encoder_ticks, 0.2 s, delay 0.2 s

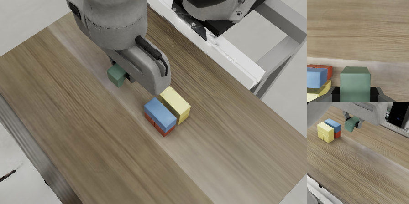R joints 8 -2 3 -170 2 170 52, 315 63 100, 2 1 -100, 5 -100 -1, 29. Camera 470 323 558, -29 -34 -90, -75 66 -1
2141,2031,2088,110,2068,3981,2641,29

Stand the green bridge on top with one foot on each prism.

2196,2007,2159,113,2074,3943,2780,24
